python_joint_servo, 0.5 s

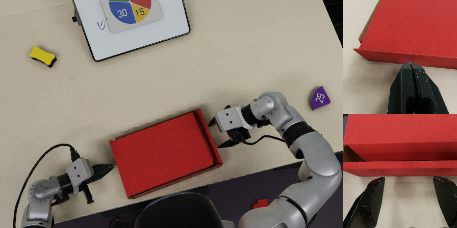R joints -43 -70 53 22 34 -14 73, 252 -166 37, -8 70 -71, 100 9 -2, 57. L joints -21 57 -31 11 -36 -11 -61, 243 119 45, 17 -90 -41, -98 -18 0, 0. Camera 63 10 929, 29 -8 -95, -27 -96 0
right.servo_j([-0.750, -1.224, 0.926, 0.380, 0.594, -0.244, 1.268])
right.gripper.move(0.057)
left.servo_j([-0.367, 0.998, -0.539, 0.200, -0.630, -0.192, -1.073])
left.gripper.move(0.000)

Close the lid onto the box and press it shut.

left.servo_j([-0.367, 0.987, -0.569, 0.092, -0.617, -0.103, -0.984])
